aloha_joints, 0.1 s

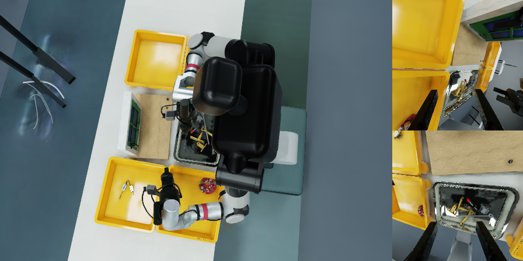R joints -62 -37 52 -128 -54 94 -3, 214 1 189, -1 28 -96, 2 -96 -28, 63. L joints -11 23 29 -111 71 96 76, 269 247 144, 23 -67 -71, 24 -67 70, 63. Camera 127 276 1457, 3 -20 -98, -99 -14 0
[-0.184, 0.402, 0.501, -1.930, 1.242, 1.684, 1.327, 0.99, -1.081, -0.640, 0.907, -2.240, -0.936, 1.634, -0.056, 1.00]

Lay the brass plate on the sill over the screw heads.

[-0.184, 0.402, 0.501, -1.930, 1.242, 1.684, 1.327, 0.99, -1.200, -0.588, 1.093, -2.235, -0.939, 1.612, 0.108, 1.00]
